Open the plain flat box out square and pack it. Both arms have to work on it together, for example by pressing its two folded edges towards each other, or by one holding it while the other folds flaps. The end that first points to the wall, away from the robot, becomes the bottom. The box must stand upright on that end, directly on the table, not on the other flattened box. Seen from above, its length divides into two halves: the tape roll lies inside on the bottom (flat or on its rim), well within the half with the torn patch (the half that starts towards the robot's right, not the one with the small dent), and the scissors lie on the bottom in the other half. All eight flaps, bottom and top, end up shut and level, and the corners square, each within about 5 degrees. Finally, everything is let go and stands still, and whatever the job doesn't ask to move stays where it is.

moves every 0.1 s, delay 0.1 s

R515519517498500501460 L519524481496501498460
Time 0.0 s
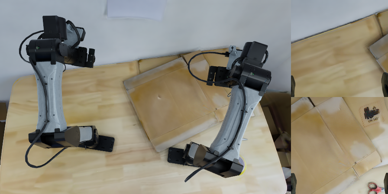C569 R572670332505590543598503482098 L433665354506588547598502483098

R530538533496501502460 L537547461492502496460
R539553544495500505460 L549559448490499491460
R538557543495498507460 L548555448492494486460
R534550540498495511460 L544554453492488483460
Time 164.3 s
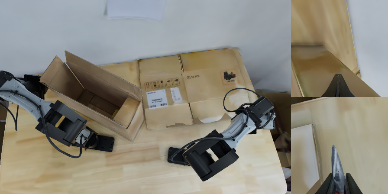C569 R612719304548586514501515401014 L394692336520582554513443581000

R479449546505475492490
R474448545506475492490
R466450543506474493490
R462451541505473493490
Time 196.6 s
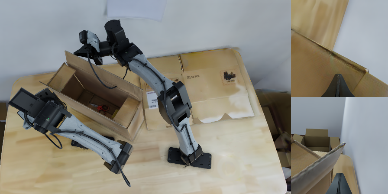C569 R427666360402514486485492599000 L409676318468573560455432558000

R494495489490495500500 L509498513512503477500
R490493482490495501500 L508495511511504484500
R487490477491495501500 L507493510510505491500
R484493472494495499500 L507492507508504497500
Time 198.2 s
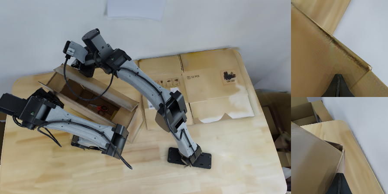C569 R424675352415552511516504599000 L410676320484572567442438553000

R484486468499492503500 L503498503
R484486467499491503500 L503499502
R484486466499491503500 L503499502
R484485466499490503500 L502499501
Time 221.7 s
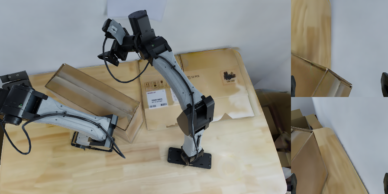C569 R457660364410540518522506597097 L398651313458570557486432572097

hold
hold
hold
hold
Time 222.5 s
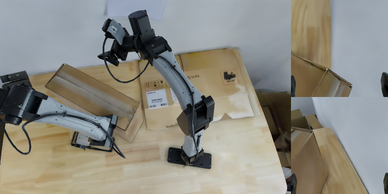C569 R457660364410540518522506597097 L398651313458570557486432572097

done
